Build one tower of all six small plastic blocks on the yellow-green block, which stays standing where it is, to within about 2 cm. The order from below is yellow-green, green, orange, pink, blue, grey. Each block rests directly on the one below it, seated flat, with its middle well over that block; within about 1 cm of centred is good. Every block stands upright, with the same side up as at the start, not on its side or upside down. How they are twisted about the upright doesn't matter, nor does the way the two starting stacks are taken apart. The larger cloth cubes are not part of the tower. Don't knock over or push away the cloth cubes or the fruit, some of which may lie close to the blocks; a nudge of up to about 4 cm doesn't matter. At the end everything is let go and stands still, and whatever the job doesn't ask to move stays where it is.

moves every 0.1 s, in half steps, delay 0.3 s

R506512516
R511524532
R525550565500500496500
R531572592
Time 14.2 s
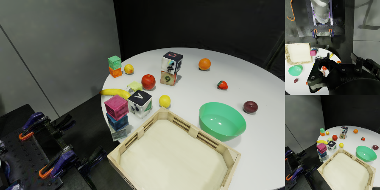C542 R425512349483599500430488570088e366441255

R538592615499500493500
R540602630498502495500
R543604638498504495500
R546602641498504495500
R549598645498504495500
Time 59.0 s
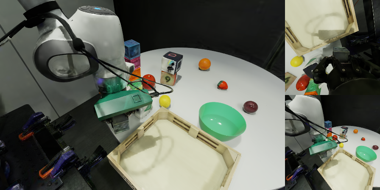C542 R479598326499600501408499460049e416443296

R486328566
R496344589
R505358602
R512374614496504500490
R518386621496504500490
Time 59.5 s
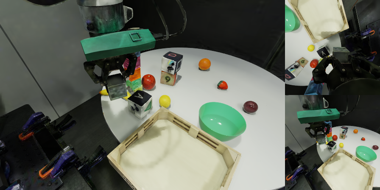C542 R479565336499600503408501460049e395436284

R522402630495506502490
R526416641495506502490
R532444648494508504490
R534468651494508504490
R530512627494508504490
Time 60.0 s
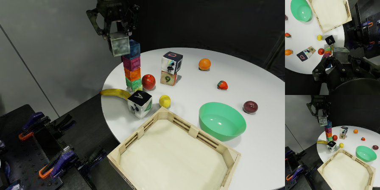C542 R482542360501600503409503459049e395436287

R525544601494508504490
R518558560494508504490
R513556533495508502490
R510532516496508500490
R506510510498508499490
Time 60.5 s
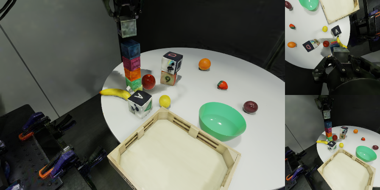C542 R486544382500600502409501458049e405439298

R504496506499508497490
R502490505500508496490
R499490502499508497490
R499492502499508497490
R498494499499506497490
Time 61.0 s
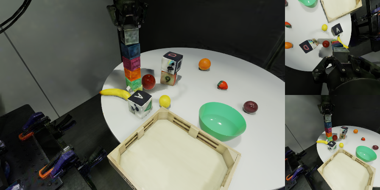C542 R488549384498600501409499459049e409442303

R499494497
R500496496
R501496494
R501496494
R501496494
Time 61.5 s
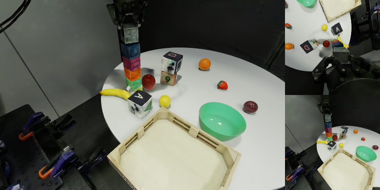C542 R488548385499600501408499462049e409442303

R501498494
R498500495
R497500496
R497502496
R497502496
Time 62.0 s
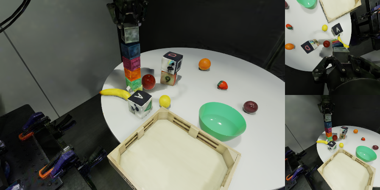C542 R488547384500600501408500462049e409442303

R499508493
R501514489
R501512489
R503508493
R504504497
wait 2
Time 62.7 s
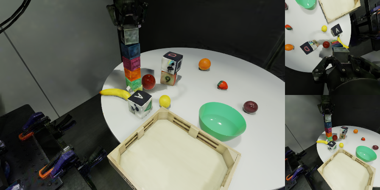C542 R488549383499600500407499462049e409442303

hold
R502506501
R502508501
R501508498500498500539
R501504498500498500539
R502502501500498500539
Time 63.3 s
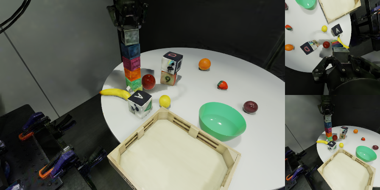C542 R488549383500600501407500462049e409442303

R502502501500498500531
R502482501500498500522
R502462501500498500514
R497428496500500500505
R491400491
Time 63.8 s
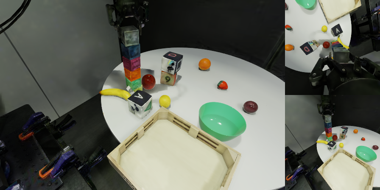C542 R488549383500600500407500462083e408441302

R474396475
R462406460
R457432455
R457458455
R467482467
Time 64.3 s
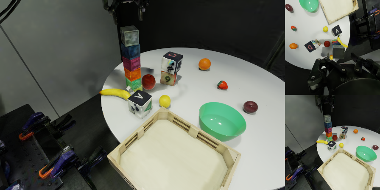C542 R486535381501600502408502462088e404439298

R478496476
R487500485
R491502491
R493500492
R494498495
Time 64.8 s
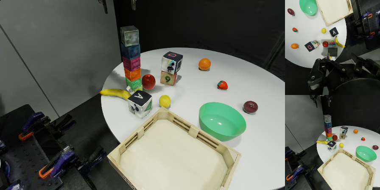C542 R482530377501600502408502462088e399437292

R497498496
hold
hold
R502496501
R501496503
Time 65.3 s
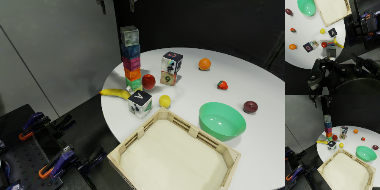C542 R481530376500600500407500462088e398437292

R501498503
R503498504
R503498504
R501500503
hold
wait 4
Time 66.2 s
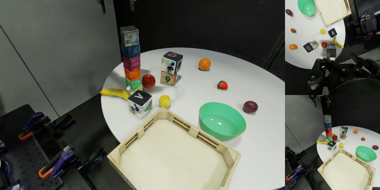C542 R481530375500600500407500462088e398437292

hold
hold
hold
hold
hold
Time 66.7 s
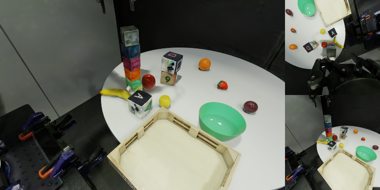C542 R481530375500600500407500462088e398437292

hold
hold
hold
hold
hold
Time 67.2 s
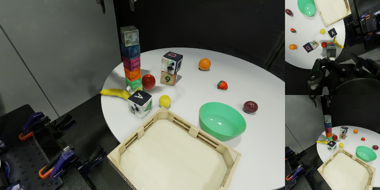C542 R481530375500600500407500462088e398437292

done
